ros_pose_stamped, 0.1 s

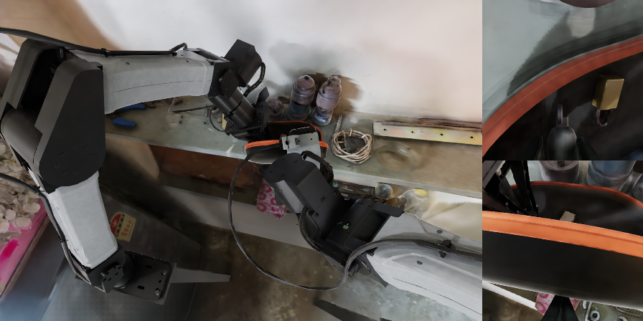R 277 -4 88, 74 28 -61, 36 -93 1, 0. L 364 75 31, 1 -45 -89, 6 -89 45, 18. Camera 54 -3 554, 41 20 -89, 23 -97 -11
right_pose: {position: {x: 0.2773, y: -0.0037, z: 0.0885}, orientation: {x: -0.881, y: -0.167, z: -0.435, w: 0.077}}
right_gripper: {position: 0.0000}
left_pose: {position: {x: 0.3637, y: 0.0754, z: 0.0309}, orientation: {x: 0.972, y: 0.031, z: -0.001, w: 0.233}}
left_gripper: {position: 0.0185}

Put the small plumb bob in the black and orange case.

right_pose: {position: {x: 0.2774, y: -0.0037, z: 0.0887}, orientation: {x: -0.881, y: -0.166, z: -0.436, w: 0.077}}
left_pose: {position: {x: 0.3637, y: 0.0753, z: 0.0308}, orientation: {x: 0.972, y: 0.031, z: -0.002, w: 0.233}}
left_gripper: {position: 0.0313}
